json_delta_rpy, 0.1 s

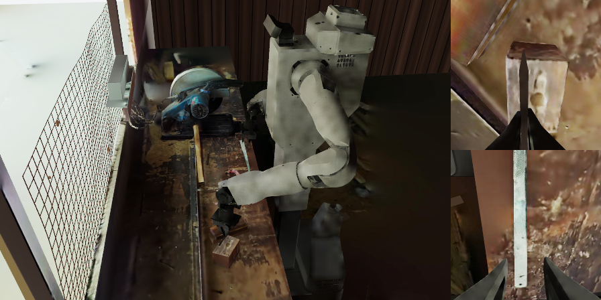R 202 -250 88, 14 -3 -99, 99 0 14, 33. L 391 467 118, 2 3 -100, -85 53 0, 6. Camera 515 1646 1337, -9 -82 -56, -99 10 0

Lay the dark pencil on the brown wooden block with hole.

{"right": {"grip": 0.38}, "left": {"position": {"x": 0.2, "y": 4.4, "z": 0.2}, "grip": 0.04}}
